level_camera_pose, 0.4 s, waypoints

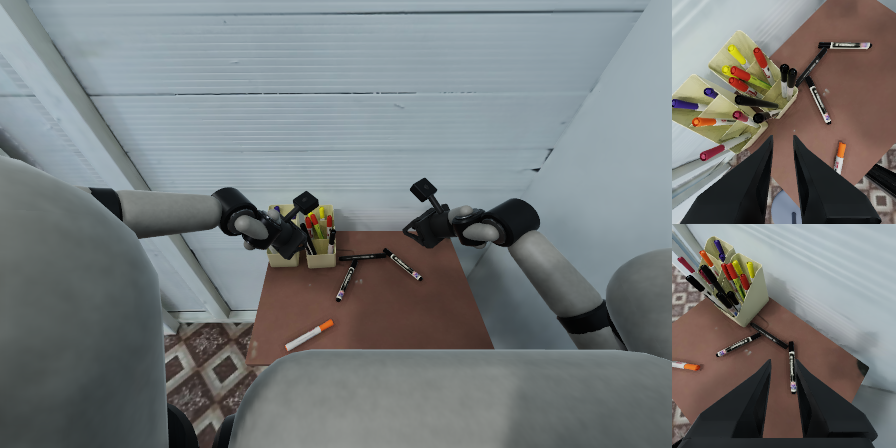R 187 472 442, -45 71 55, 78 0 63, 29. L -91 489 409, 34 84 42, 70 7 -71, 23. Base. Camera 665, 0 72 70, 100 0 0
R547618360455571555578500563029 L477622352534584542570507429023 B500500500

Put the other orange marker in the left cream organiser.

R547617361455570555577500563030 L489629339511599512561503421023
